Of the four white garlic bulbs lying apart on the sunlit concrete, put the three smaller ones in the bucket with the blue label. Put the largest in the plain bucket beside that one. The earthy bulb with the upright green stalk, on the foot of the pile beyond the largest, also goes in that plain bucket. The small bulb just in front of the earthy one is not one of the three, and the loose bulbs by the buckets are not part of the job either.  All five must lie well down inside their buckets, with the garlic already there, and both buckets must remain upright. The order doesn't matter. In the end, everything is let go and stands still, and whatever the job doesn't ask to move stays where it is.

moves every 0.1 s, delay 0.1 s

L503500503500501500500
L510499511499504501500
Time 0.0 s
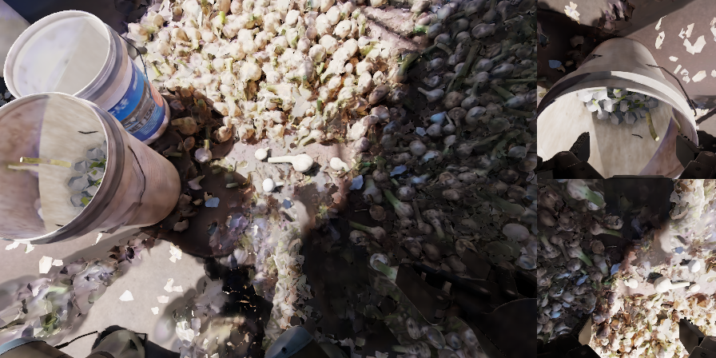C576 R556584244502588548400500505088 L374582253504587550400501506087

L522497523498508502500
L536496535496513504500
L549499545496517505500
L562503554495520506500
L574509561494523506500
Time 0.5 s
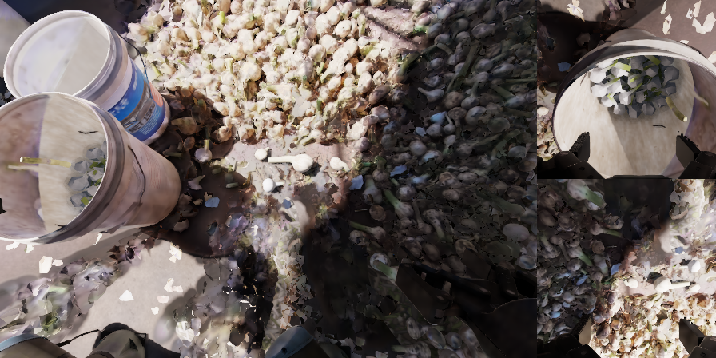C576 R556584244502588548400500505088 L385581264507589546402498520087

L587516565493526506500
L598527566493528506500
L608537564494529506500
L616549559494530506500
L621560552494531506500
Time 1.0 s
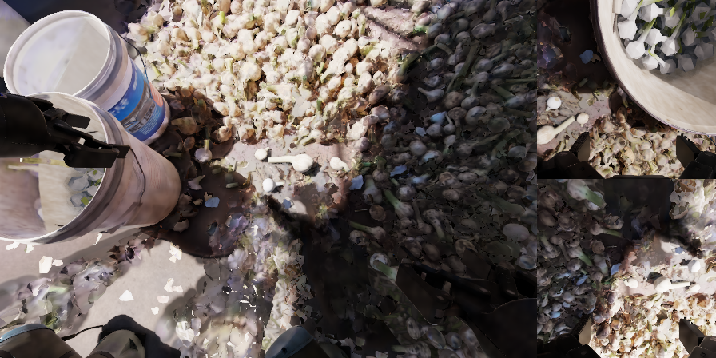C576 R556584244502588548400500505088 L430592295515594531422492562087

L623571543494531506500
L621579533494531506500
L617587522494530505500
L610590512494528504500
L599590503495525504500
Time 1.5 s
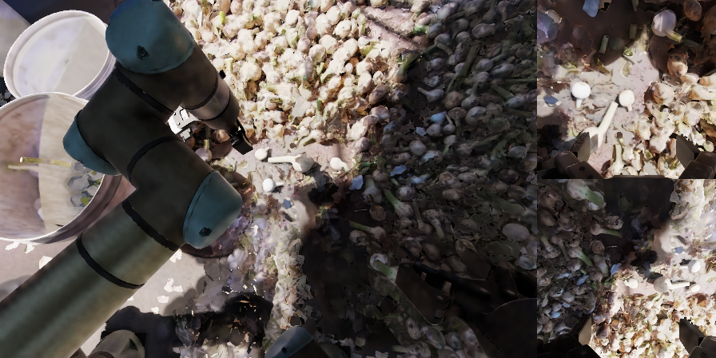C576 R556584244502588548400500505088 L485626312517598513460494592087

L587585496496523503500
L573577491496520503500
L557565490497516502500
L541550490497512501500
L525532493499507500500
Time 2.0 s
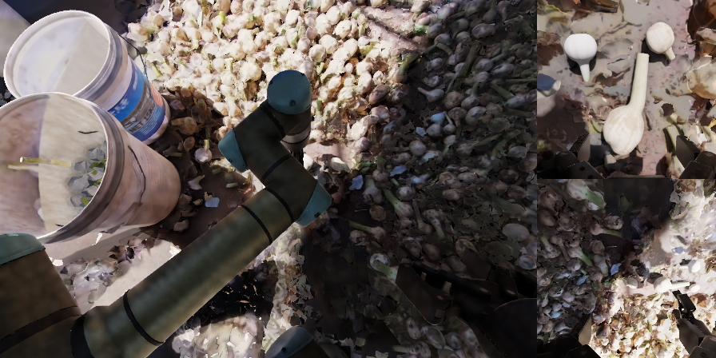C576 R556584244502588548400500505088 L519661309515599502492499600087

L512515497499503500500
L504504499
hold
hold
hold
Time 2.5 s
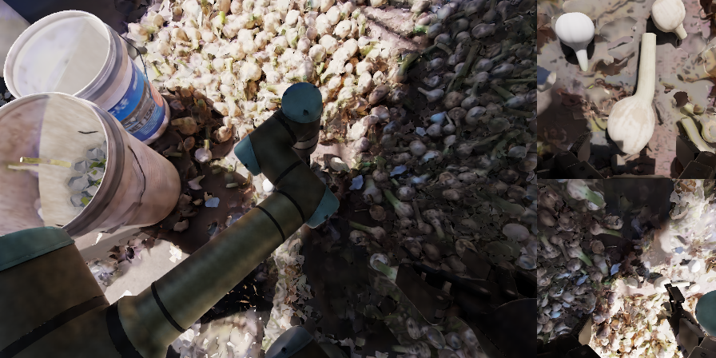C576 R556584244502588548400500505088 L524667308515599500496500600087

L500507500
L500512500
L501516500
L501516500
L501516500
L501516499
L501516499
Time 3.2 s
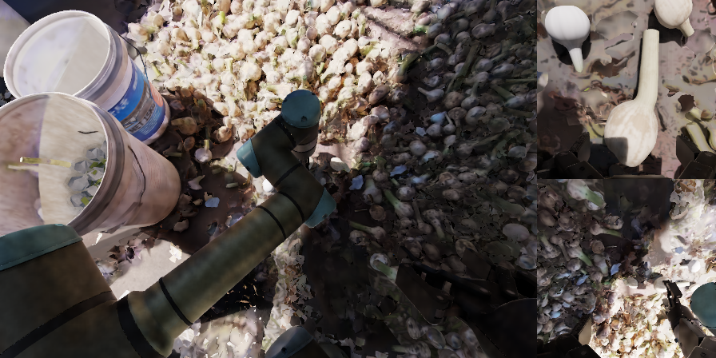C576 R556584244502588548400500505088 L524672308515599500496500600087

L502515499
L501511499
L501510499
L501510500
L502510500
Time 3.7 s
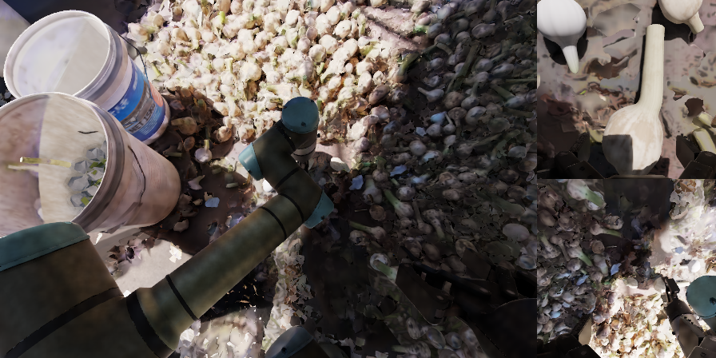C576 R556584244502588548400500505088 L525678308515599500496500600087

L502508500
L502505499
L501504499500500500460
L501502500500500500460
L500502500500500500460
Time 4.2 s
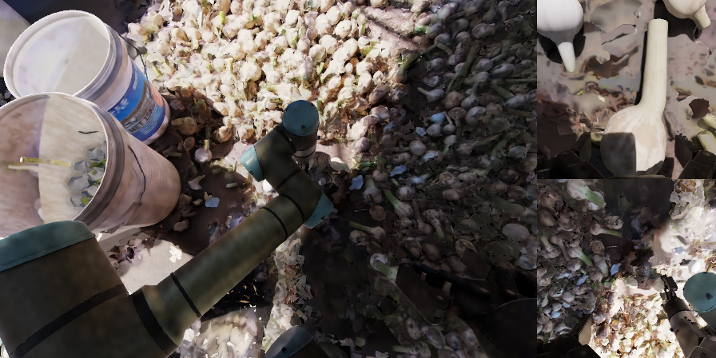C576 R556584244502588548400500505088 L525680308515599500496500600076

L500502500500500500460
L500502500500500500460
L499502500500500501460
L499500500500500501460
L499498500
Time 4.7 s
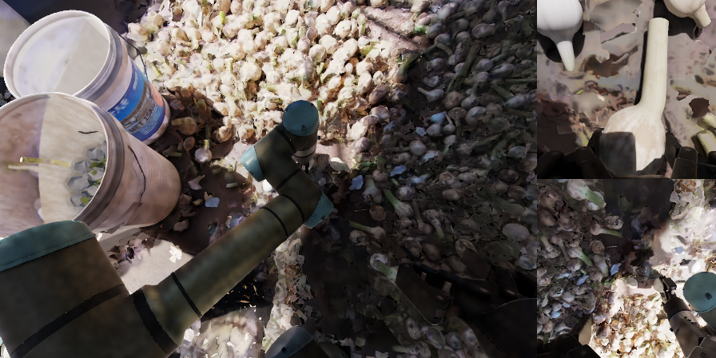C576 R556584244502588548400500505088 L526680308515599500496500600065

L499493500
L499488500
L499483500
L500480501
L500486501
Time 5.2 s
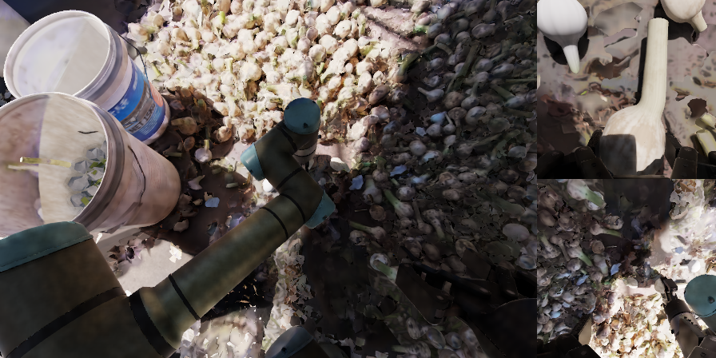C576 R556584244502588548400500505088 L525678307514599500496501600065

L501491502
L501495502
L501495502
L500496501
L500497501
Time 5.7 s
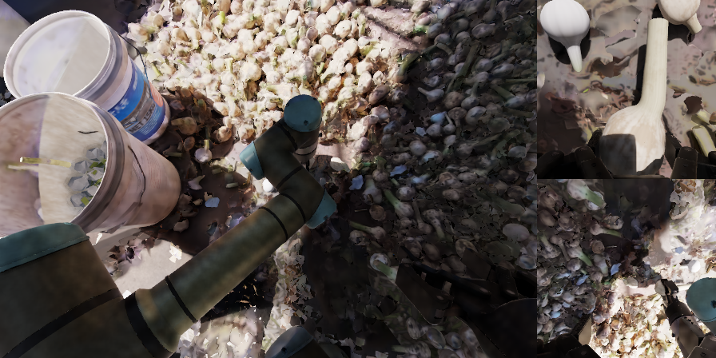C576 R556584244502588548400500505088 L525675307514599500496500600065

L500497501
L500498501
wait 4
L497494502500499499490
L487476508501495498490
L472451515502490497490
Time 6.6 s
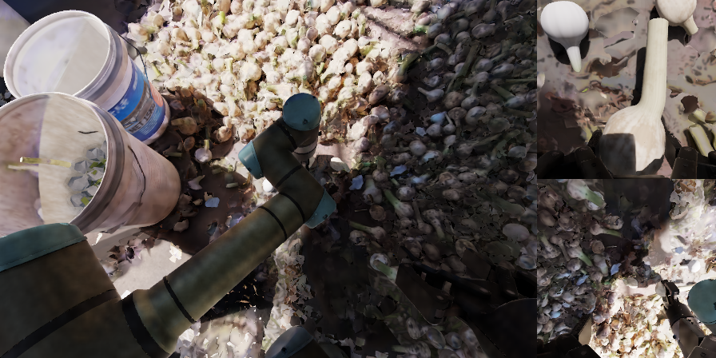C576 R556584244502588548400500505088 L524673308515599501495500600065

L454426521503484496490
L436407523503480494490
L420391520504476492490
L406381514504473491490
L437423506503482494490
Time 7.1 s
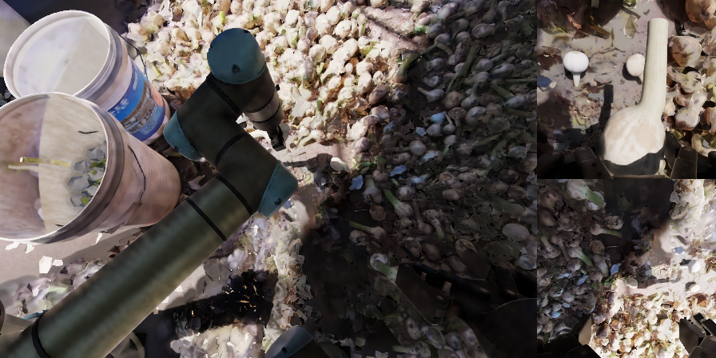C576 R556584244502588548400500505088 L498634318522597512467496594065

L429423500503480494490
L415414491504477493490
L423423491503480493490
L424428482503480493490
L414426472503478491490
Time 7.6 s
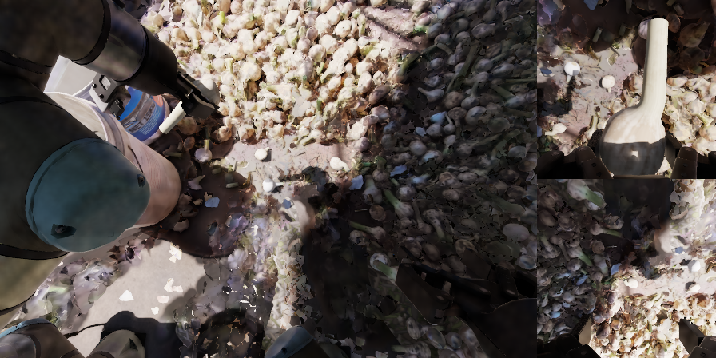C576 R556584244502588548400500505088 L464596316527593526438496578065

L423435475503480493490
L428443469503482493490
L426446461503480492490
L403430445505474489490
L419445446505478490490
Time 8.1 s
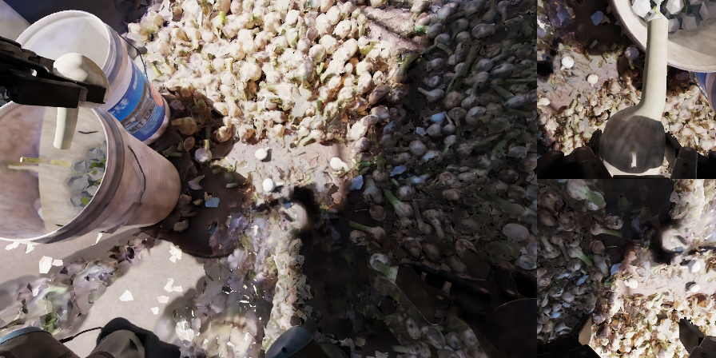C576 R556584244502588548400500505088 L426565301528587540416502554065

L435459452504482492490
L453472461502487494490
L472485476501492497490
L489496490500496499490
L498502498
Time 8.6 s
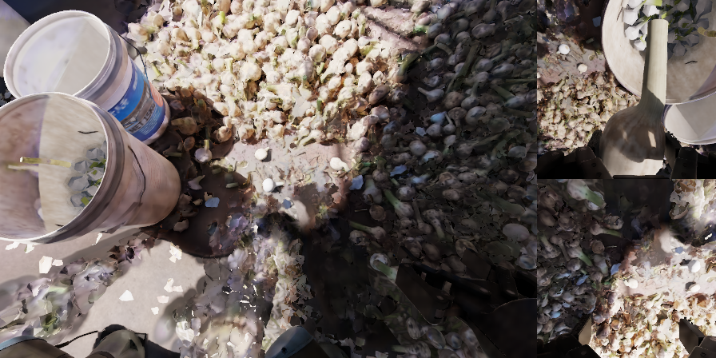C576 R556584244502588548400500505088 L402548284526582551406509533065

L501502501
L501502501
L501502501
L501502501
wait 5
L499520509496498500490
L496573529486492503490
L488641546473484506490
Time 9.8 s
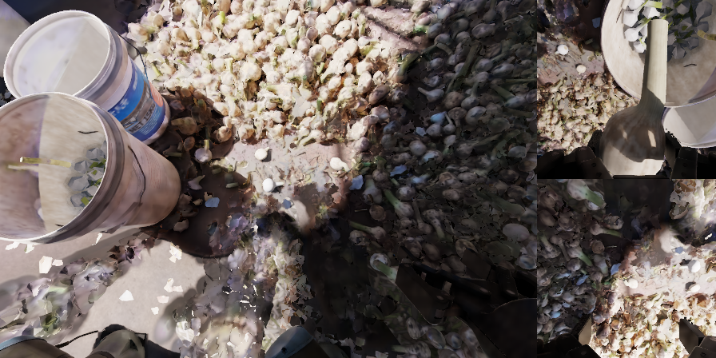C576 R556584244502588548400500505088 L402554286525584549405510530065

L489612534479487505490
L479633524476484506490
L471650510473481508490
L473633506476483507490
L475603493481487506490
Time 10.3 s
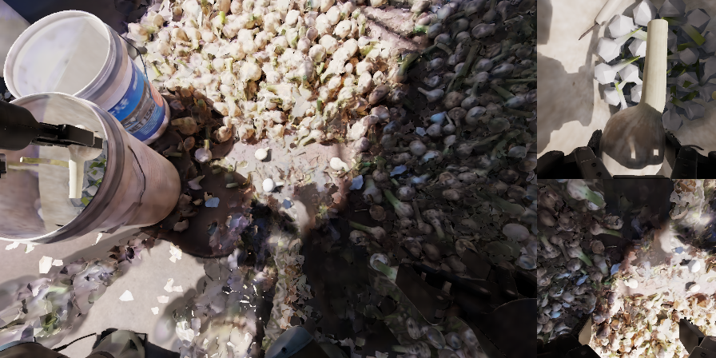C576 R556584244502588548400500505088 L393618298506599515400506501065

L481569491487491504490
L484558491489493504490
L496513498498498501490
hold
hold
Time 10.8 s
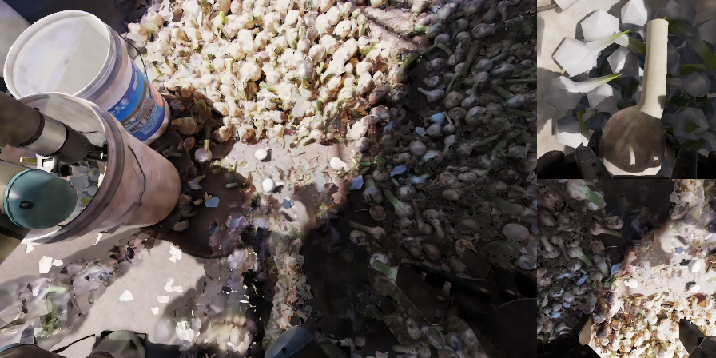C576 R556584244502588548400500505088 L387642296500600500401500489065

hold
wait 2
L500499500500500500515
L500499500500500500515
L500499500500500500515
L500499500500500500509
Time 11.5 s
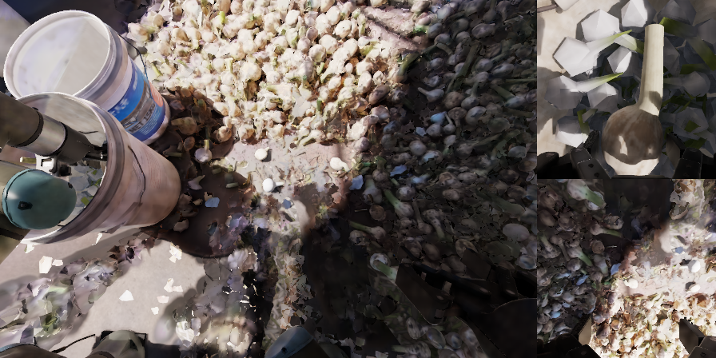C576 R556584244502588548400500505088 L387642296500600500401500489075

hold
hold
hold
L504467512508501499500
L512391529524504498500
L511399527523504498500
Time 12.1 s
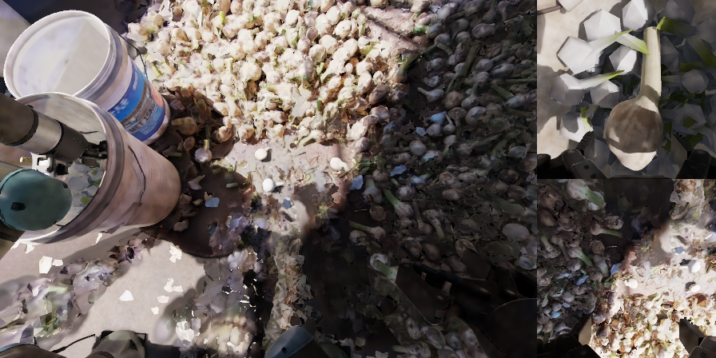C576 R556584244502588548400500505088 L388634298501600506400502490079

L511363520529505497500
L505386507524503497500
L505402505520503498500
L500476500505500500500
hold
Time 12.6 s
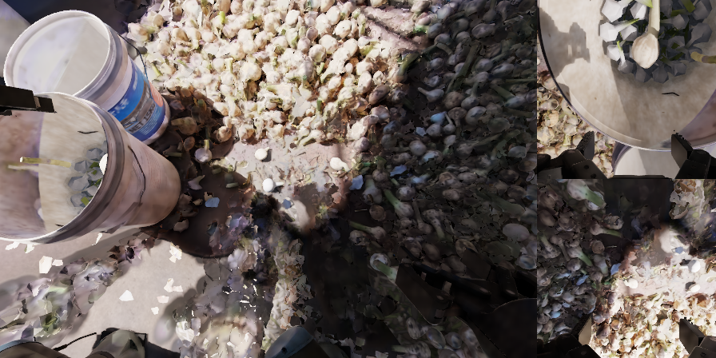C576 R556584244502588548400500505088 L392584305506591541400508498079

hold
hold
hold
hold
hold
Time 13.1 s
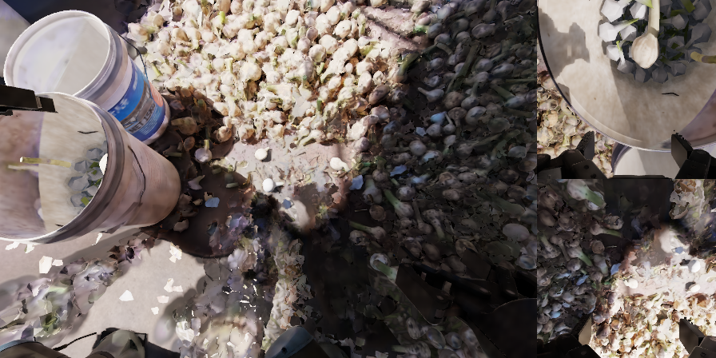C576 R556584244502588548400500505088 L392585305506591541400508497079

L505501504
L520505517500502500500
L542510535500504501500
L566518552501506501500
L589528563501506502500
L610540567501507502500
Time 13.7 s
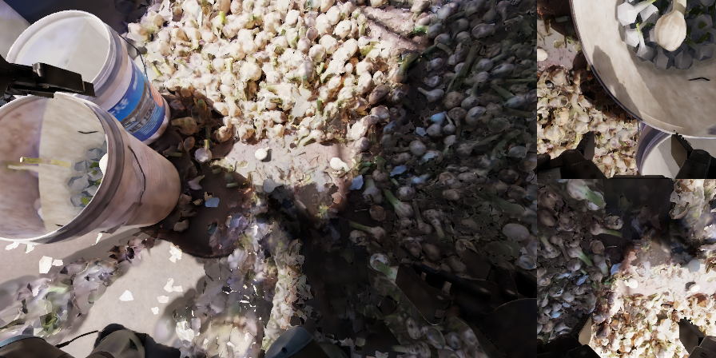C576 R556584244502588548400500505088 L409590318507591541400506502079

L630552565500508502500
L588537539500506501500
L596545532501506501500
L613558528501507501500
L601551524501506501500
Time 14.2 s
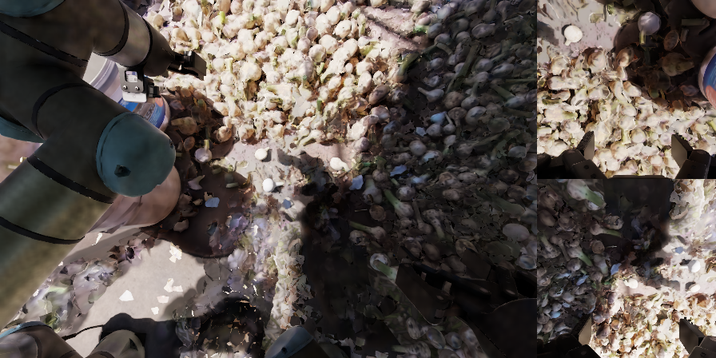C576 R556584244502588548400500505088 L456609340509591541401504513079

L598556513501506501500
L608566505501506502500
L596559502501506501500
L585558495501505501500
L583560488501505501500
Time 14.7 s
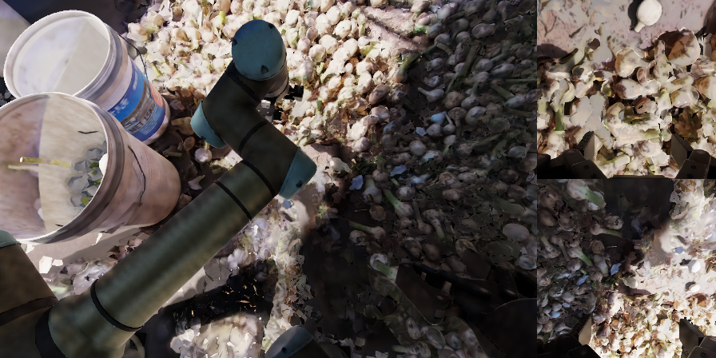C576 R556584244502588548400500505088 L502636345511591540403501522079

L603574481501506501500
L575559481501504501500
L545538487
L520516494
L504504499
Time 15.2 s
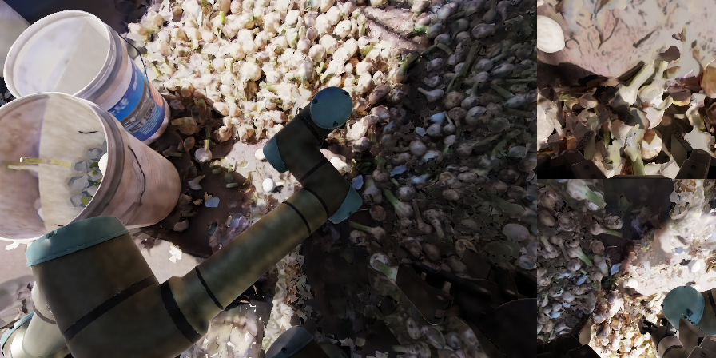C576 R556584244502588548400500505088 L536661338512590541404500529079

hold
hold
hold
L500506503500501500486
L500511505500501500486
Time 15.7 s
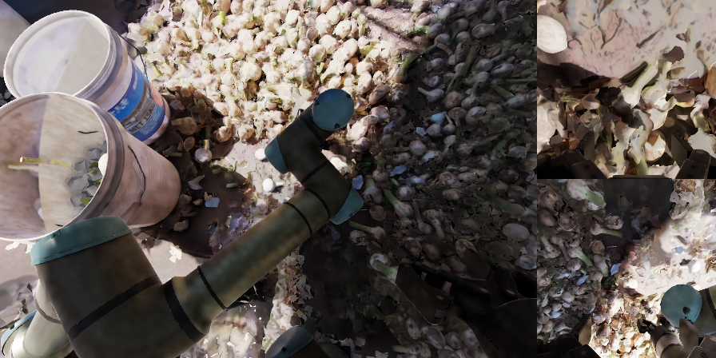C576 R556584244502588548400500505088 L537661338512590541404500529079

L500514507500501500487
L500513507
L500513507
L500514507
L500513507
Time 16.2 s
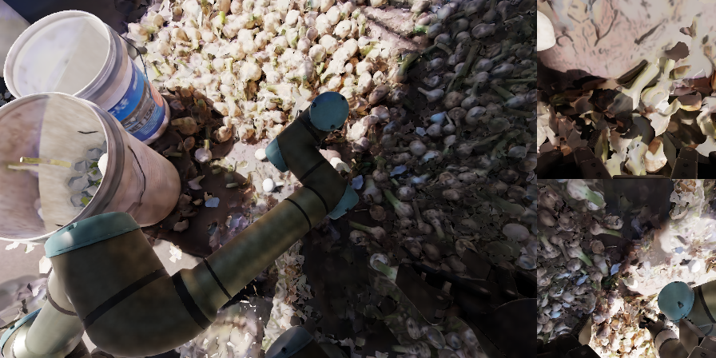C576 R556584244502588548400500505088 L536667341513590541404500529066

L500513507
L500508505
L501505503
L501502501
L501505502
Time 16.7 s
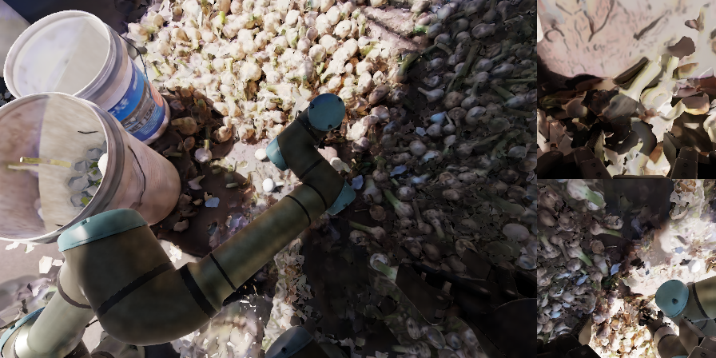C576 R556584244502588548400500505088 L537671343513590541404500529066

L501507503
L501507504
L500505503
L500504502
L500503501500500500460
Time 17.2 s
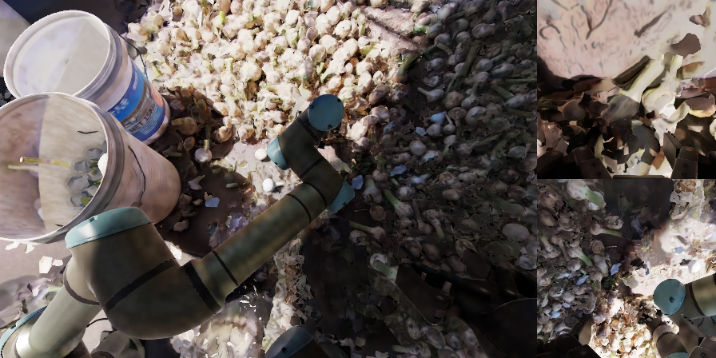C576 R556584244502588548400500505088 L537674344513590541404500529066

L500502501500500500460
L500501501500500500460
L500500501500500500460
L501500501500500500460
L501500501500500500460
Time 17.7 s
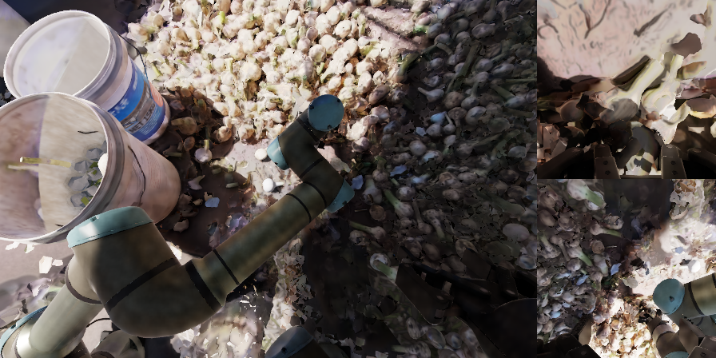C576 R556584244502588548400500505088 L537675345512590541404500529039

L500499500500500499460
L500497500
L500491498
L500485497
L499480496
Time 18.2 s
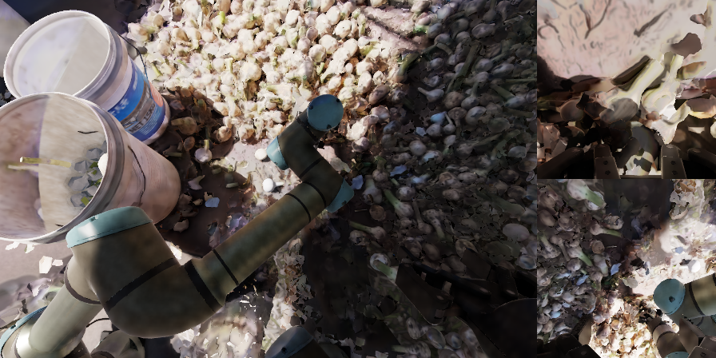C576 R556584244502588548400500505088 L537674345513590541404500529039

L500480496
L500486498
L500492499
L500496500
L500497500
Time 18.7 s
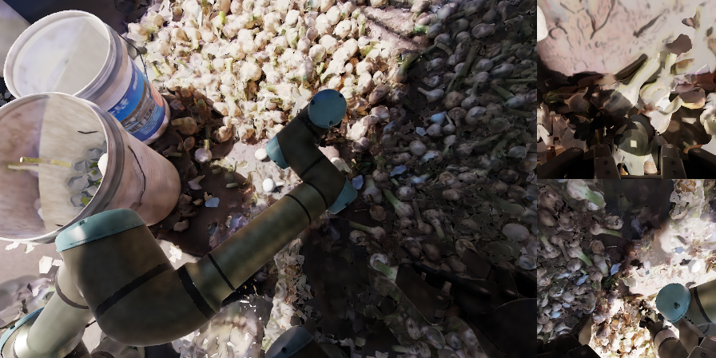C576 R556584244502588548400500505088 L537669343513590541404500529039

L500496500
L500496500
L500496500
hold
hold
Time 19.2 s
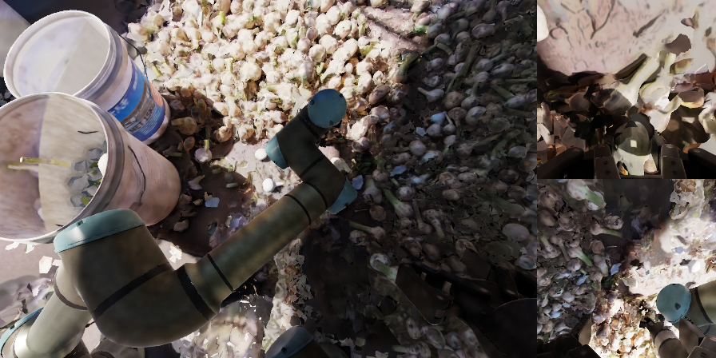C576 R556584244502588548400500505088 L536668343513590541404500529039

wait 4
L496496501500501501490
L483482504500502502490
L463462509501505504490
L441443512501507505490
L422428510502510507490
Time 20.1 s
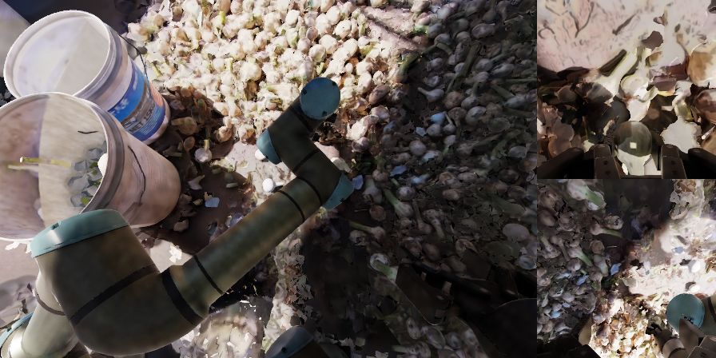C576 R556584244502588548400500505088 L531662345512590541405498532039

L404418505502512508490
L390412498502514509490
L378411488502514510490
L372413476502515510490
L416446480501510507490
